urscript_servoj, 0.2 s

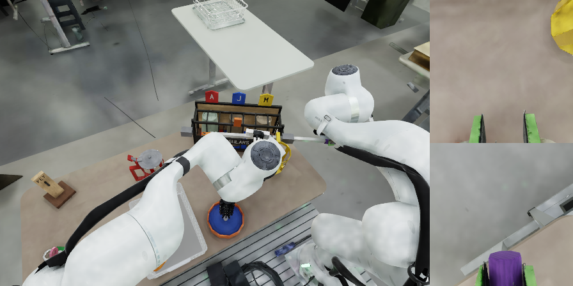R joints -43 -29 16 -142 -8 113 97, 329 -629 181, -14 -22 -97, -85 52 0, 24. L joints -40 24 -30 -89 33 128 -49, 352 -259 197, 37 -22 -90, -54 -84 -2, 31. Camera 21 49 943, 53 -27 -80, -45 -89 0
servoj([-0.7467, -0.4994, 0.2761, -2.4804, -0.1338, 1.9802, 1.6910]) # right
rq_move(180) # right
servoj([-0.7046, 0.4131, -0.5320, -1.5544, 0.5794, 2.2268, -0.8552]) # left
rq_move(159) # left

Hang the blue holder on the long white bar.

rq_move(254) # right
servoj([-0.6304, 0.3635, -0.5575, -1.5851, 0.4596, 2.1675, -0.7360]) # left
rq_move(160) # left
